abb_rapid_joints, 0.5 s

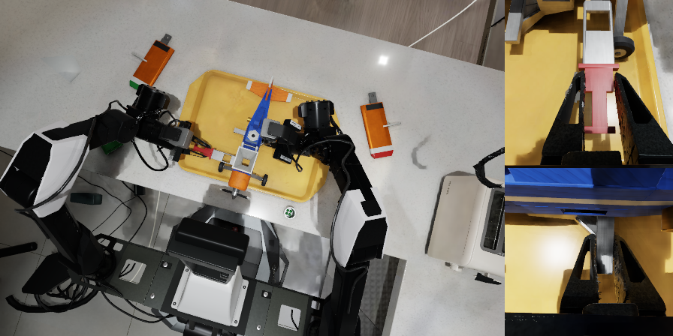R joints 28 124 -119 45 25 -60, 423 -35 28, 0 63 -77, 100 -1 -1, 13. L joints -14 101 -68 17 -51 70, 342 121 51, -3 -86 -52, -100 1 3, 21. Camera 275 -35 810, 8 3 -100, 29 -96 -1
T_ROB_R: MoveAbsJ [28.2,123.9,-118.8,44.7,25.2,-60.2], vmax, fine, tool0;
T_ROB_R: g_MoveTo 12.9;
T_ROB_L: MoveAbsJ [-13.8,101.2,-68.0,17.3,-51.2,69.7], vmax, fine, tool0;
T_ROB_L: g_MoveTo 21.5;

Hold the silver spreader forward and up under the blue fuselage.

T_ROB_R: MoveAbsJ [28.3,123.1,-119.1,44.5,25.7,-60.3], vmax, fine, tool0;
T_ROB_R: g_MoveTo 0.0;
T_ROB_L: MoveAbsJ [-14.0,100.5,-68.0,16.6,-49.7,69.3], vmax, fine, tool0;
T_ROB_L: g_MoveTo 0.0;
